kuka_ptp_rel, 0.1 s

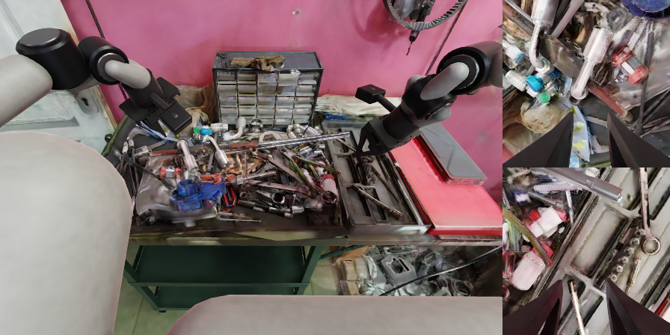R joints -86 55 -89 -94 92 43 -2, 498 -205 129, 32 22 -92, 49 -87 -3, 37. L joints -25 73 -9 -124 -14 -17 -82, 512 246 175, 24 -12 -96, -69 67 -26, 28. Torso joints 540. Base. Camera 65 61 505, 70 0 -71, 1 -100 0

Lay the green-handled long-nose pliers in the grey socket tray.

R: PTP_REL {A1 0.00, A2 -0.07, A3 0.00, A4 -0.45, A5 -0.52, A6 -0.76, A7 0.01}
R: GRIP(37.7)
L: PTP_REL {A1 -1.00, A2 0.00, A3 -1.72, A4 0.44, A5 -1.21, A6 -1.31, A7 0.58}
